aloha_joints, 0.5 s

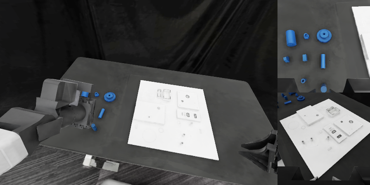R joints -38 94 67 -65 -54 -91, 287 -334 116, 48 64 -59, 79 -61 -2, 30. L joints -2 71 46 -27 0 0, 297 238 104, 62 -2 -79, -4 -100 -1, 27. Camera 128 34 548, 61 6 -79, 17 -98 5
[-0.041, 1.239, 0.810, -0.477, -0.006, 0.000, 0.37, -0.667, 1.640, 1.170, -1.132, -0.938, -1.581, 0.40]

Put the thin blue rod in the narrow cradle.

[-0.035, 1.408, 0.587, 0.172, -0.002, -0.003, 0.54, -0.667, 1.640, 1.170, -1.132, -0.938, -1.581, 0.40]
